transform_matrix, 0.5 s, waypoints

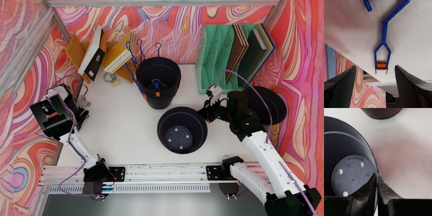R 249 -164 193, 61 63 -48, 63 -75 -19, 2. L 254 515 28, -21 8 -97, -31 -95 -1, 58. Camera -111 15 849, 50 0 -86, -1 -100 -1
right matrix: 0.476 0.632 0.612 0.249 0.188 -0.752 0.631 -0.164 0.859 -0.185 -0.476 0.193; gripper: 0.002
left matrix: 0.926 -0.313 -0.212 0.254 -0.303 -0.950 0.081 0.515 -0.226 -0.011 -0.974 0.028; gripper: 0.058

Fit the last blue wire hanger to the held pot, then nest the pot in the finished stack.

right matrix: 0.483 0.623 0.615 0.248 0.185 -0.760 0.623 -0.165 0.856 -0.188 -0.482 0.185; gripper: 0.000
left matrix: 0.917 -0.312 -0.247 0.246 -0.304 -0.950 0.073 0.509 -0.258 0.008 -0.966 0.013
